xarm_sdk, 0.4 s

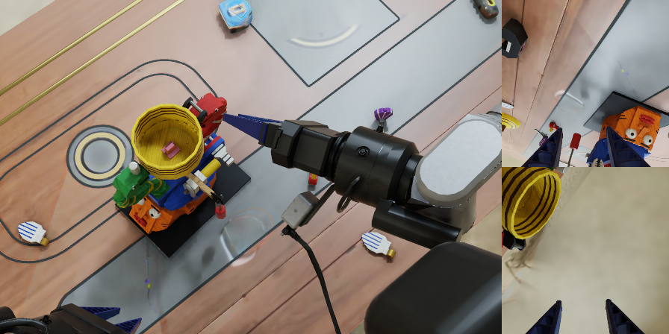R 439 -34 367, 85 43 -32, 2 58 82, 38. L 370 240 144, -3 -52 -85, 87 41 -28, 39. Camera 142 183 1201, 26 -21 -94, -63 -78 0
right.set_servo_cartesian([438.6, -33.7, 366.7, 111.3, 28.7, 127.4])
right.set_gripper_position(312)
left.set_servo_cartesian([369.6, 239.5, 143.9, -161.7, 26.2, 123.3])
left.set_gripper_position(319)

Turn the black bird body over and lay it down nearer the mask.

right.set_servo_cartesian([438.6, -33.8, 366.7, 111.3, 28.7, 127.4])
right.set_gripper_position(314)
left.set_servo_cartesian([336.2, 218.5, 118.9, -168.3, 24.7, 110.8])
left.set_gripper_position(364)
